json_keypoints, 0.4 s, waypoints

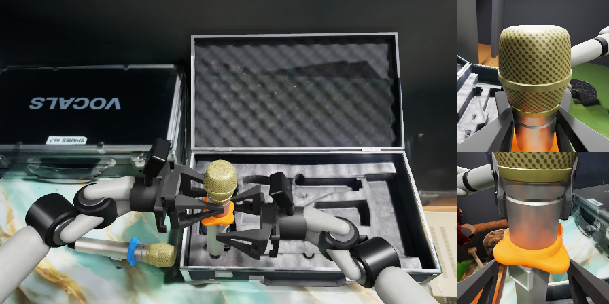R 442 -38 205, -1 100 1, 99 2 -17, 63. L 454 -30 262, 0 -100 -6, -98 -1 19, 36. Camera 191 -84 785, 56 7 -83, 6 -100 -4
{"right": {"points": [444.2, -158.3, 204.2, 401.6, -39.0, 212.4, 483.4, -37.7, 198.2]}, "left": {"points": [454.1, 89.5, 269.5, 425.9, -30.5, 267.6, 481.1, -30.1, 256.9]}}

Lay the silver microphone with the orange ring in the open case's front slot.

{"right": {"points": [443.0, -155.3, 204.6, 399.2, -36.1, 210.8, 481.8, -34.5, 196.1]}, "left": {"points": [454.1, 87.5, 276.1, 442.9, -32.4, 272.7, 462.6, -32.4, 269.0]}}
